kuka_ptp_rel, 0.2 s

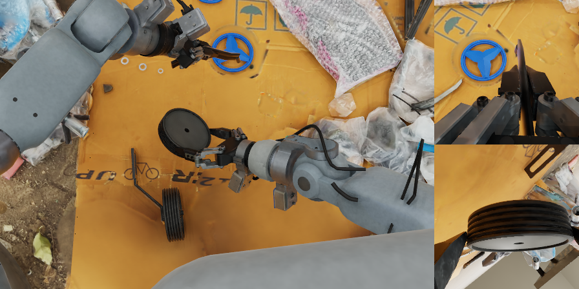R joints -47 58 -36 78 -113 3 9, 398 56 93, 44 76 -48, -48 65 59, 101. L joints 14 -63 41 -61 -30 24 44, 550 -9 167, 11 -63 -77, -95 -31 11, 7. Camera 98 38 1170, 25 -3 -97, -12 -99 0

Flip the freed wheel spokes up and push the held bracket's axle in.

R: PTP_REL {A1 -3.52, A2 1.63, A3 6.00, A4 -0.25, A5 16.86, A6 6.49, A7 -1.31}
R: GRIP(87.4)
L: GRIP(0.0)
